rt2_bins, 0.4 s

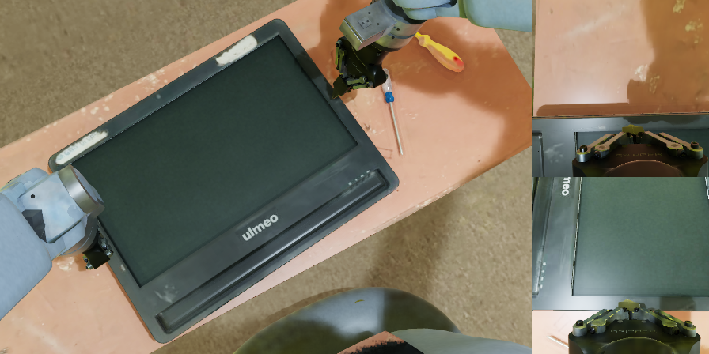R 459 -192 78, -5 34 -94, 99 14 0, 0. L 396 242 79, 1 0 -100, 99 15 1, 0. Camera 175 70 1095, 20 -10 -97, -43 -90 0

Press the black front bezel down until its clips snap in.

0 127 127 121 128 129 127 255 129 129 122 128 128 128 255
